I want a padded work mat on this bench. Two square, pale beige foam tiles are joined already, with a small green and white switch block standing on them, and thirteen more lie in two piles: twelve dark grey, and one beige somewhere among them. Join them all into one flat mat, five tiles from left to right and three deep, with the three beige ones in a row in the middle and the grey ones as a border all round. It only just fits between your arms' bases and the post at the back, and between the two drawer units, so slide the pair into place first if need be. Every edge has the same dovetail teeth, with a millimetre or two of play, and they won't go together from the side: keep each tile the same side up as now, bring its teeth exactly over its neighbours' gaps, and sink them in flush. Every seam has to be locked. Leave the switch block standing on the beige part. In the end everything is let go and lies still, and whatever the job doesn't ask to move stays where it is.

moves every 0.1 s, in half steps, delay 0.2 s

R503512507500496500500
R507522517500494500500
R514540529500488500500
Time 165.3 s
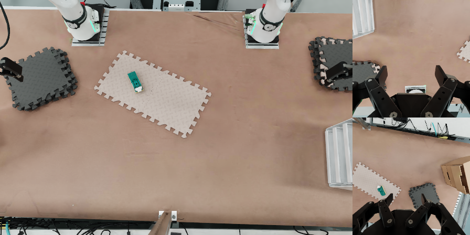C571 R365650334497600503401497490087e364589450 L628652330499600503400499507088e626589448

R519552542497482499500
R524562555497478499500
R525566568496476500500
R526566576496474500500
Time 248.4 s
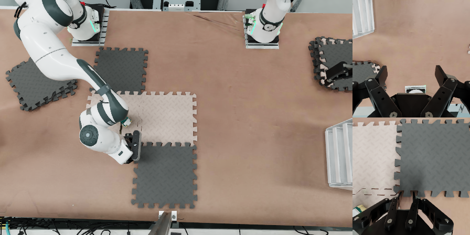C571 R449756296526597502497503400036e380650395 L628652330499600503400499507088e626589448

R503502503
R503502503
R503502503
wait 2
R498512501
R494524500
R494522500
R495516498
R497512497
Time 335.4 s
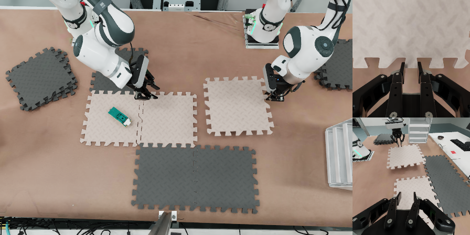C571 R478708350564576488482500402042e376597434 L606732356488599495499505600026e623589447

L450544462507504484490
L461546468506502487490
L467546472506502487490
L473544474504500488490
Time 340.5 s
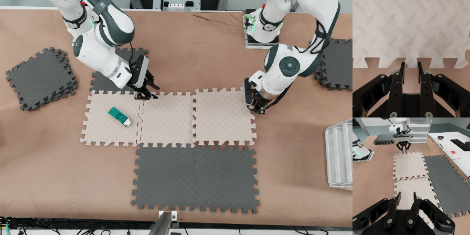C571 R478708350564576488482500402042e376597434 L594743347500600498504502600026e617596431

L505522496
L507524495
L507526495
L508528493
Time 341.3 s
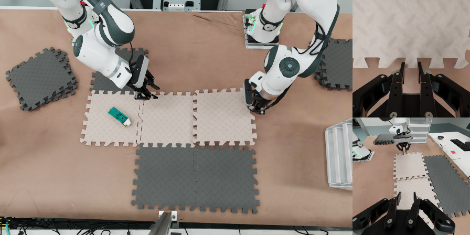C571 R478708350564576488482500402042e376597434 L595745347499600497503503600026e617597429

L510524492
L509524490
L509526490
L509526490500496500490
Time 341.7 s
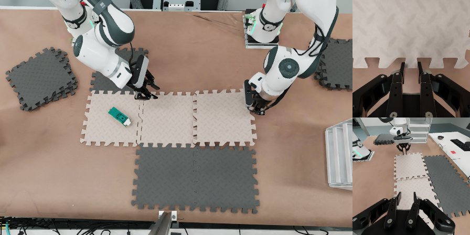C571 R478708350564576488482500402042e376597434 L595746347499600497503503600026e616597428

L511528489
L511528489
L511528489
L509528490
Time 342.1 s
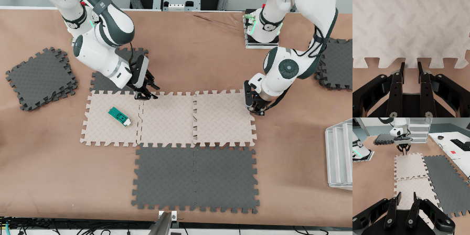C571 R478708350564576488482500402042e376597434 L595748346499600496502504600026e616598427

L508526488501496497490
L506526489
L504524490499498498490
L504524490
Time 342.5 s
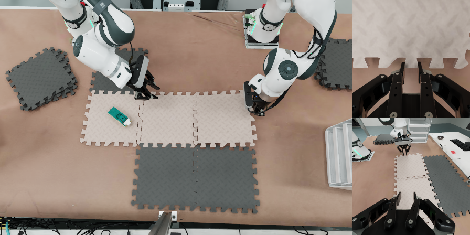C571 R478708350564576488482500402042e376597434 L596750346499600496501504600026e616598426

L503524492499502498490
L504524494
L505524496
L503524497501504497490
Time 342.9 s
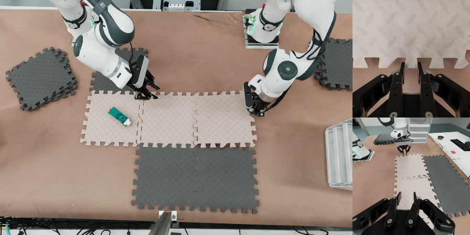C571 R478708350564576488482500402042e376597434 L596751346499600496501504600026e616599425

L504524499
L502526499
L502526499501504497490
L502526499
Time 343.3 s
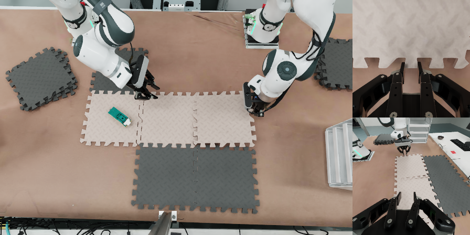C571 R478708350564576488482500402042e376597434 L596751346499600495502505600026e616599424

L500526500501506497490
L502524499
L504522499501502497490
L506522498502500495490
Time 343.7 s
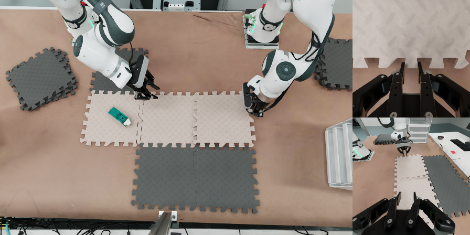C571 R478708350564576488482500402042e376597434 L595752346499600495503505600026e616600424

L507520497
L507520497
L507520495
L507518495
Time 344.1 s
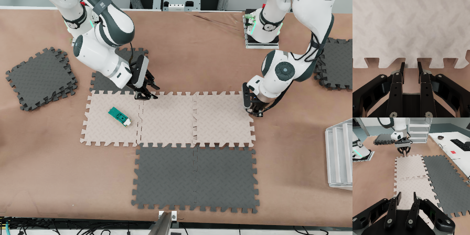C571 R478708350564576488482500402042e376597434 L595753346500600495503505600026e615600423

L507518495
L504516494
L502512495
L500508494
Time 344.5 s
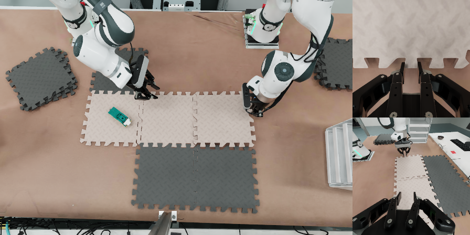C571 R478708350564576488482500402042e376597434 L596754346501600496503504600026e615601423

L500502496
hold
L499496498
L500494500
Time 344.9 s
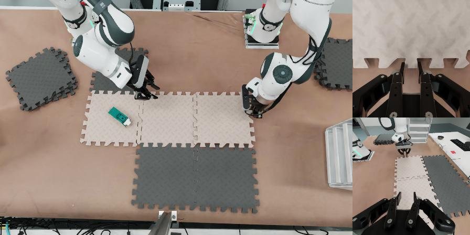C571 R478708350564576488482500402042e376597434 L596756346502600496504504600026e614602421

L500494500
L499496503
L499496503
L499496503
L499496503
L499496503
L502496499
L504498494
L507500491502500499490
L510500487
L512504487504500500490
L514506486
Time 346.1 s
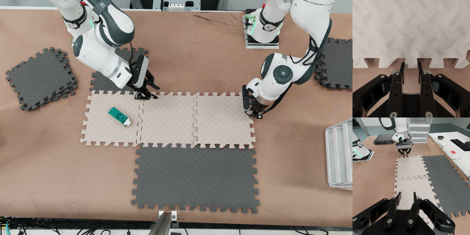C571 R478708350564576488482500402042e376597434 L596755345502600496503504600026e614602421

L511510489506502500490
L510514492506502500490
L506514493
L505514496
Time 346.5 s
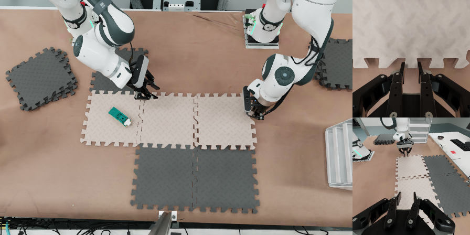C571 R478708350564576488482500402042e376597434 L598755344502600497503503600026e614602421

L505514496503502501514
L505514496503502501510
L505514496503502501510
L503512497503502501505
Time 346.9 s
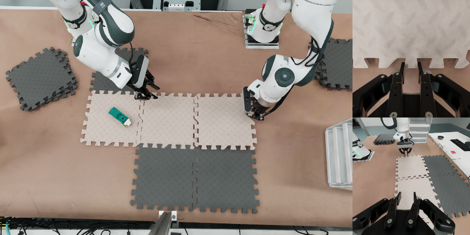C571 R478708350564576488482500402042e376597434 L598755343503600497503503600028e614602420

L499510498
L496504501
L493500503
L494496502
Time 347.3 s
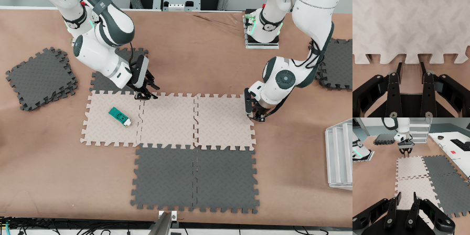C571 R478708350564576488482500402042e376597434 L599757343503600498504502600035e615603419

L497496503
L499496503
L501496502
L501496502
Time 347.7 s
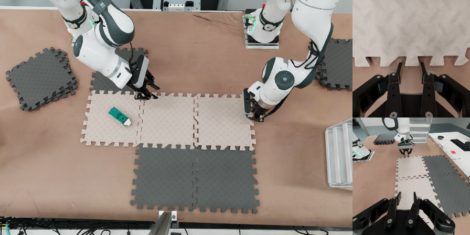C571 R478708350564576488482500402042e376597434 L598757343502600498504501600035e615604418

L503500503
L507506502
L507506502
L505506502
L499506503
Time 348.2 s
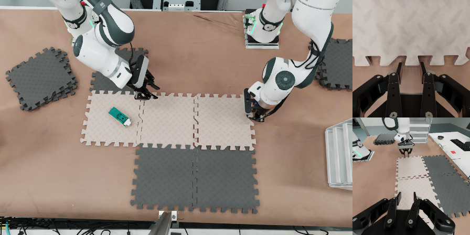C571 R478708350564576488482500402042e376597434 L599757342502600499504501600035e615604418

L491506506
L487504505
L484504504
L483504505
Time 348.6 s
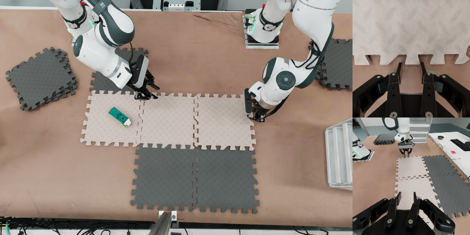C571 R478708350564576488482500402042e376597434 L599757342502600499504501600035e615604418

L482504503
L482504503
L481504501
L479504502
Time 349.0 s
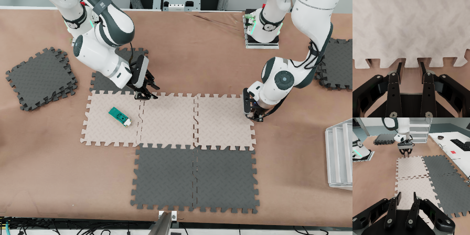C571 R478708350564576488482500402042e376597434 L597757343502600499505501600035e615604418

L479504502
L478504500
L478504500
L482504498
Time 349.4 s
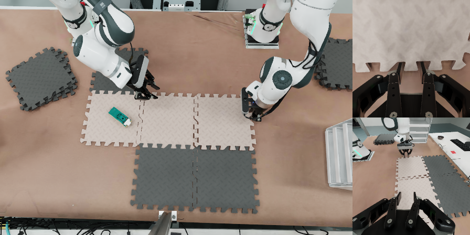C571 R478708350564576488482500402042e376597434 L595757343501600499506501600035e614604419

L486504497
L495502498500496500505
L501500497500496500505
L501480497500496500507
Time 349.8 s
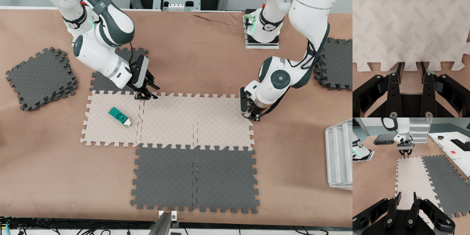C571 R478708350564576488482500402042e376597434 L594757343501600499506501600035e614604419

L501462497
L501428497
L500400500
L501410502
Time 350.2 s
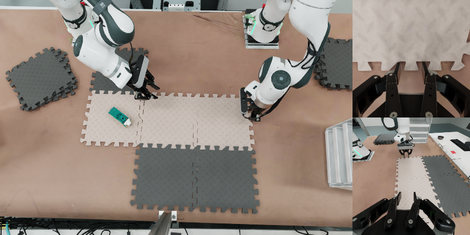C571 R478708350564576488482500402042e376597434 L594756343501600499505501600042e614603420

L500432506
L502462510
L503486512
L503498514
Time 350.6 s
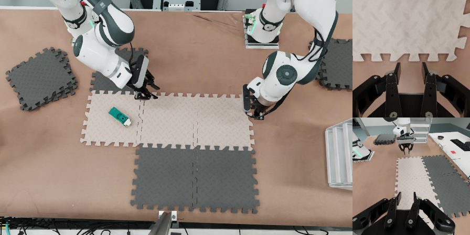C571 R478708350564576488482500402042e376597434 L593745341501600499504501600042e615599425

L503498514
L502496510
L502494506
L501492502
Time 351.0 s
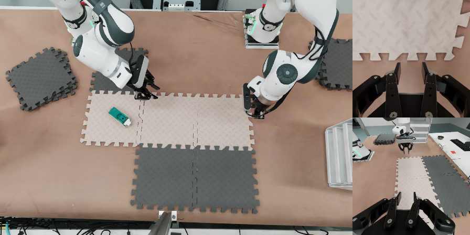C571 R478708350564576488482500402042e376597434 L594745343502600500504500600042e615598426

L500492500
L499494498
hold
hold
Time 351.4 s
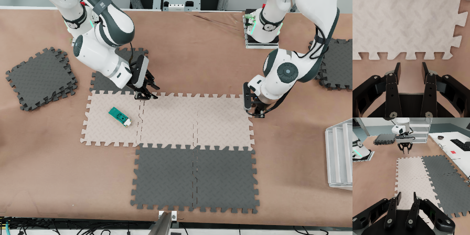C571 R478708350564576488482500402042e376597434 L594744343502600499504501600042e616598427

L499504496
L499504498
L499504498
L499504498
